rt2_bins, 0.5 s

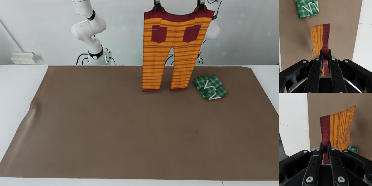R 379 33 559, 49 19 -85, -86 -6 -51, 12. L 367 214 556, 31 17 -94, 94 7 32, 12. Camera 1052 -40 879, -59 0 -81, -1 100 1

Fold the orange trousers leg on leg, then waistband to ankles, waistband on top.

0 128 128 128 128 128 128 255 128 128 130 128 128 128 253
